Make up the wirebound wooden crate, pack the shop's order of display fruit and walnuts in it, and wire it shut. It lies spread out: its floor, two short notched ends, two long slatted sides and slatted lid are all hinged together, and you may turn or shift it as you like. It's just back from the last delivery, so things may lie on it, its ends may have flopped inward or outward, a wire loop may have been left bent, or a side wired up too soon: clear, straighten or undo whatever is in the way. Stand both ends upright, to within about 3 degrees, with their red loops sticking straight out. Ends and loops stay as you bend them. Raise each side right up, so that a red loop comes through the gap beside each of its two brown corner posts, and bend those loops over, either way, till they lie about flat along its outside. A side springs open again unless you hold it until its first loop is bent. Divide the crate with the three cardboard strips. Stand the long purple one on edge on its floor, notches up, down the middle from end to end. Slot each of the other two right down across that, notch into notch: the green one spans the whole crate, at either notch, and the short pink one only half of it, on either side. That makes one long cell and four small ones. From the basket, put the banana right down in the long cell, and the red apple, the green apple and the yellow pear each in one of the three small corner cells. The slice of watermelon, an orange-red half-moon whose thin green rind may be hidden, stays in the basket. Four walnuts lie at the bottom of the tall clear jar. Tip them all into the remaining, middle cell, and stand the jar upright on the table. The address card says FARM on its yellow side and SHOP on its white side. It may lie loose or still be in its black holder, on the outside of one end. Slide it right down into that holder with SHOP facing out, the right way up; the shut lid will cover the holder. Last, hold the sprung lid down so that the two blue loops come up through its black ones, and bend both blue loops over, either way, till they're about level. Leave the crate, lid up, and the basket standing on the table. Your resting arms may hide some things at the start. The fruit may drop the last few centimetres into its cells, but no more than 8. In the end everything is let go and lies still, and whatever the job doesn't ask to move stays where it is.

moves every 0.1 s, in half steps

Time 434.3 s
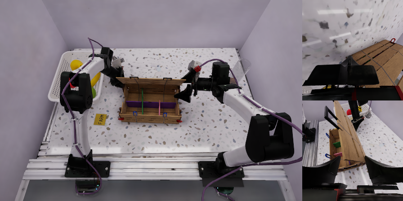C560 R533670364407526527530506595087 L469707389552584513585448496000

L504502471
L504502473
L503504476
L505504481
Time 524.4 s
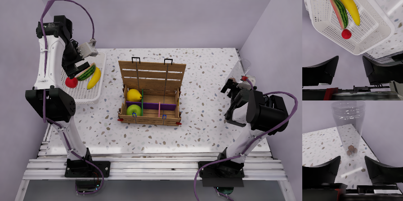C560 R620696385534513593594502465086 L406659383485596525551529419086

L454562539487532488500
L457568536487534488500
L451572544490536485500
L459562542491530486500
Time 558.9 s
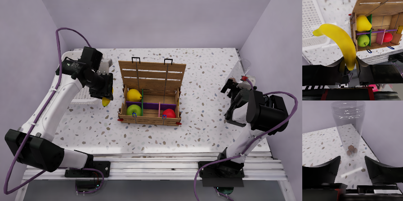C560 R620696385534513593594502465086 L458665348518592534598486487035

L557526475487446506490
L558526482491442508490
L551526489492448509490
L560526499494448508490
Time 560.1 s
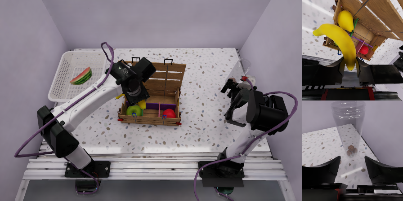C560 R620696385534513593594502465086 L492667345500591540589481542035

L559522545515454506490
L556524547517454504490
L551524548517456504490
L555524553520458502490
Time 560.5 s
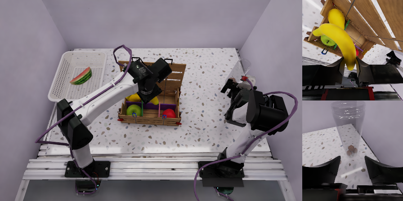C560 R620696385534513593594502465086 L504667350496589546579475556035

L556526557521458500490
L552524558521460500490
L554526561523462499490
L549528561521464500490
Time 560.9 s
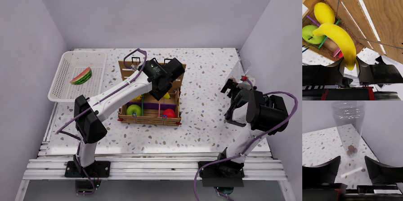C560 R620696385534513593594502465086 L515667357494585553567465565035

L542528559520468502490
L534534553518472503490
L522540544515476506490
L514542535514480507490
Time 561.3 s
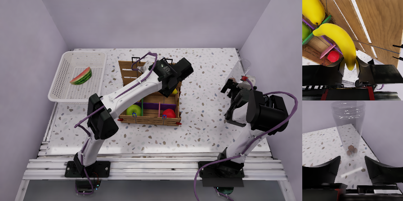C560 R620696385534513593594502465086 L523669363492582557558457570034

L507544530511484509490
L502544524511488509490
L501544523509492511490
L498540520508494509490
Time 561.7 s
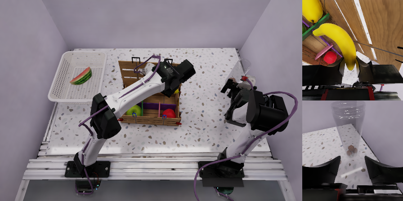C560 R620696385534513593594502465086 L524671365490581559554455571034

L497548515507496512490
L493552514506496513490
L493550511506496513490
L493540514505496512490
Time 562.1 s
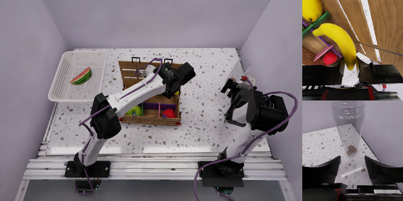C560 R620696385534513593594502465086 L525674365490580559554455571034

L493536514506496510490
L490534513505496512490
L490534513505496512490
L489530512505496512490
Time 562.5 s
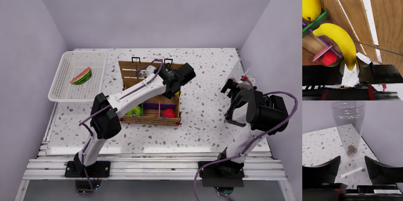C560 R620696385534513593594502465086 L525675365490580559554454571034

L489530512505496512490
L489530512505496512490
L488530510503498513490
L488530510503498513490
L488530510503498513490
L488530510503496513490
L488530510503496513490
L488530510503498513490
L489530509503498513490
L489532509502498512490
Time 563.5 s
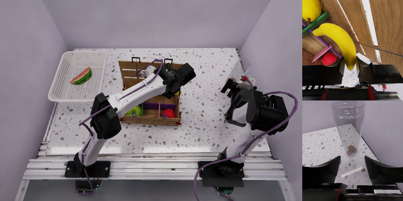C560 R620696385534513593594502465086 L525675365490580560554454571034

L491530508502498512490
L491530508502498512490
L491528508503498510490
L491528508503498510490
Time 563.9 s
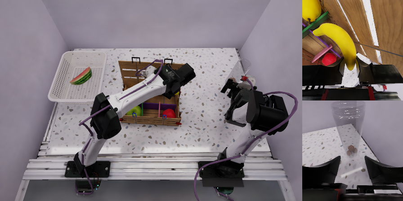C560 R620696385534513593594502465086 L525675365489579560554454571034

L491526508503498510490
L494520508503498510490
L494518508502498509490
L494518508502498509490
L494518508502498509490
L494518508502498509490
L494518508502498509490
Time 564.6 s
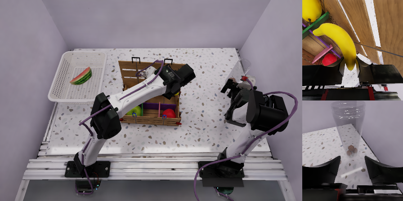C560 R620696385534513593594502465086 L524676366488579560554454571034

L494518508502498509490
L494516505501500507490
L497508503
hold
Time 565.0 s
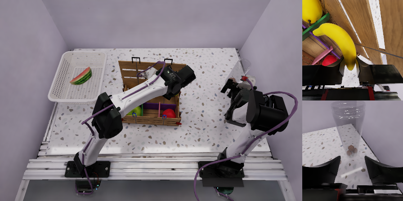C560 R620696385534514593594502465086 L524678366486579560555456571034

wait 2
R500498503 L497502503
R500496506 L497504503
R500494513 L495508504
R500492521 L494512505500500503490
R504490533 L491518508
R506490542 L488524507
R510500549 L488534507498500504490
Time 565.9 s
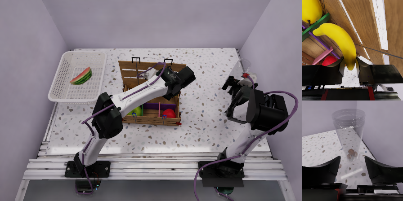C560 R621693389534511593594502466086 L524680366485579560555456571034

R511512551 L491536508
R511522553493500501500 L494536508
R513524552493500501500 L494542508
R510520549 L494542508
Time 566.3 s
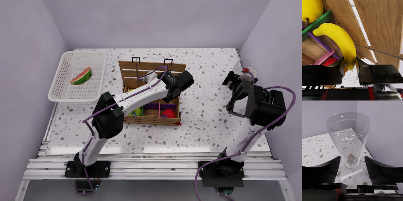C560 R624694397534511593594502466086 L523687366484579559556458571034

R509518542 L495538510
R505516530 L499530511
R501512520 L498528510
R498512513496500501468 L496524511
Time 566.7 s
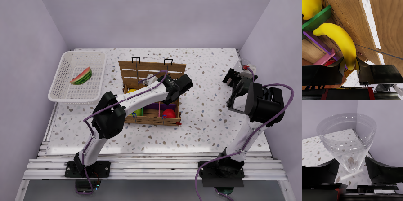C560 R625695401534512593594502466083 L523692366484579559556458571034

R496510508496500501468 L495522510
R496508508497500500476 L494516508
R498508507497500500484 L494510508
R498498507497500500484 L491510508501498502517
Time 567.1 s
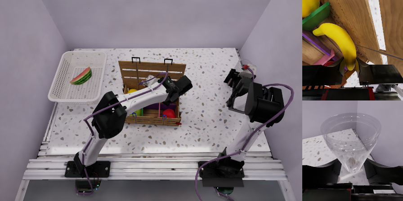C560 R625695401534512593594502466071 L524693367485579560556456571035

R498490507497500500484 L491508508500498503517
R498476507 L490508506500498503515
R497464505 L491506508
R497458505 L491496505
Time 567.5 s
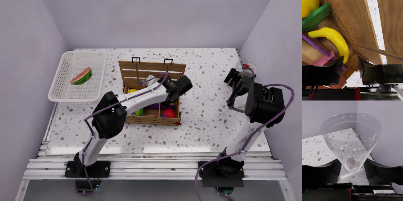C560 R625695401534515593594502466071 L524693367485578560556456571050

R497454505 L491486502
R496454508 L490464495
R498454510506500498490 L489442491
R499456511507500496490 L490420488
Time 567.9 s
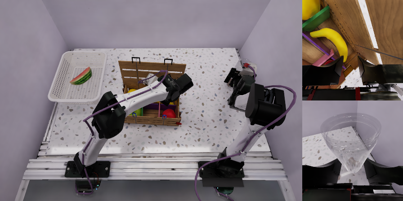C560 R625695401534518592594501465071 L524689367485578560556456571050

R499454511509500495490 L486406486498500501500
R499456511510500497490 L483414486
R499454511510500497490 L471416485494504505500
R499454511510500497490 L462414485489510509500
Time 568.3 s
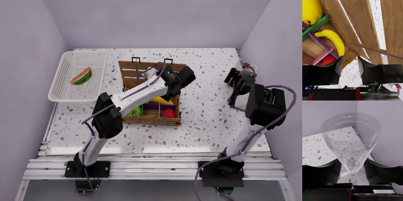C560 R625695401534518592594501465071 L524677367485578561556456570050

R499454511510500497490 L463422487490510506500
R499454511510500497490 L450428487482522510500
R498454513510500497490 L429444490475530513500
R499456511509500495490 L435456492476526512500
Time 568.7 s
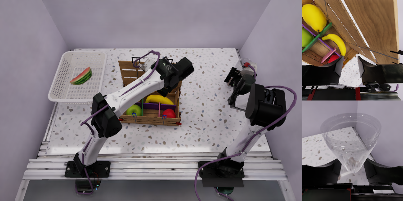C560 R625693401534517593594501466071 L519669367485580558563463568050

R499462511509500495490 L427442494477534507500
R501476507506500498490 L426432489477542504500
R500484506 L445440484482538500500
R500484506 L434436487484544500460
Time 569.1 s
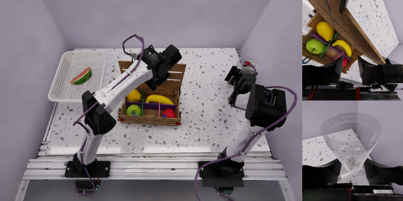C560 R625692402534516593594501466071 L509664369489584553573471562046

R500482506 L432442487484550500460
R500482506 L425448485483560501460
R500482506 L414448491484562500488
R500482506 L415450493490566498494
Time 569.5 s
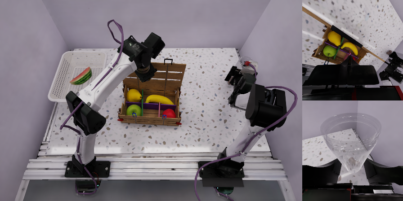C560 R625692401534516593594501466071 L497658369497588548586478547000

R500482506 L425452492495570497500
R500482506 L433458491502572496500
R500482506 L438456497508572494500
R500482506 L439460499513572494500
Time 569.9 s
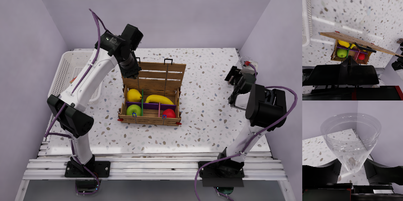C560 R625692402534516593594501466071 L483654369507590544596482522000

R501482504 L441460505518572493500
R500484506 L444462505523572493500
R500484506 L445464507526570494500
R501484504 L447468508532570494500
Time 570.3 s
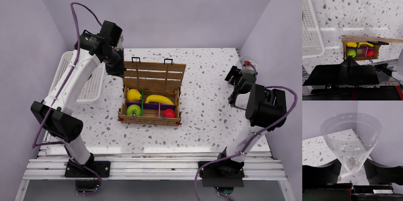C560 R625691402534516593594501466071 L471652370517588545598483495000

R501484504 L449466511535568494500
R501484504 L451470513539568496500
R500484506 L458468515540564495500
R501484504 L476472512535552494500
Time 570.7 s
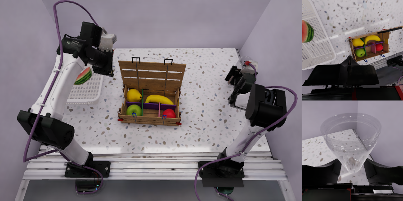C560 R625691402534516593594501466071 L460651370527584548595487470000

R501484504 L483472511535548494500
R501484504 L489474512533544496500
R500484503 L486478509532540494500
R500484503 L488474510529534494500
